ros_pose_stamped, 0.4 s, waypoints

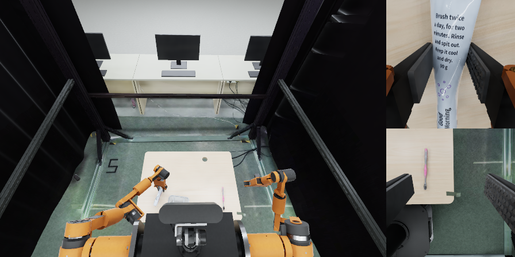R 376 -403 369, 27 2 -96, -2 -100 -2, 72. L 477 204 50, -5 1 -100, -26 -97 0, 33. Camera -82 11 1491, 63 -4 -77, -2 -100 3
right_pose: {position: {x: 0.3764, y: -0.4029, z: 0.3692}, orientation: {x: -0.991, y: 0.009, z: -0.137, w: 0.009}}
right_gripper: {position: 0.0720}
left_pose: {position: {x: 0.4770, y: 0.2041, z: 0.0499}, orientation: {x: -0.991, y: 0.132, z: 0.027, w: 0.002}}
left_gripper: {position: 0.0329}

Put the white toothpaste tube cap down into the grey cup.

left_pose: {position: {x: 0.4787, y: 0.2054, z: 0.0870}, orientation: {x: -0.991, y: 0.133, z: 0.029, w: 0.001}}
left_gripper: {position: 0.0257}
